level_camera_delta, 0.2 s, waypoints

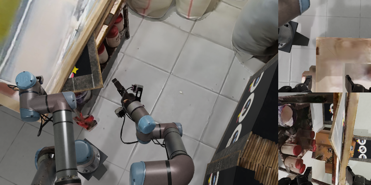R -112 1483 613, -49 32 81, -30 -94 19, 67. L -454 1466 493, 0 100 0, -92 0 39, 67. Camera 2234, 0 93 36, 100 0 0

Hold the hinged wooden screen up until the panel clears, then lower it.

R482505493506499511490 L500500500501500500463
